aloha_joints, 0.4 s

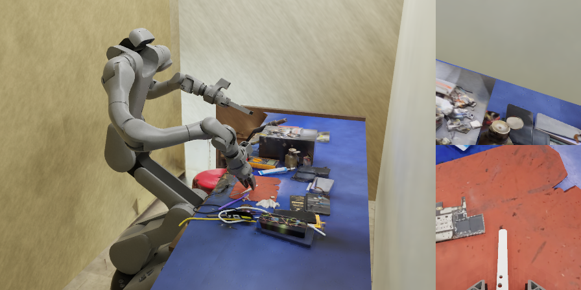R joints -37 -43 -45 -102 11 -49 53, 527 -45 25, 17 54 -82, 95 -30 0, 27. L joints 122 26 -21 -167 -66 31 42, 427 265 265, 93 3 -37, 15 -94 30, 119. Camera 975 -1661 825, -33 88 -34, 94 35 0
[2.131, 0.449, -0.373, -2.912, -1.154, 0.544, 0.725, 0.99, -0.641, -0.754, -0.791, -1.778, 0.192, -0.860, 0.930, 0.22]

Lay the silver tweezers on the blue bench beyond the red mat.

[2.131, 0.449, -0.373, -2.912, -1.154, 0.544, 0.725, 0.99, -0.648, -0.754, -0.794, -1.776, 0.190, -0.850, 0.925, 0.00]
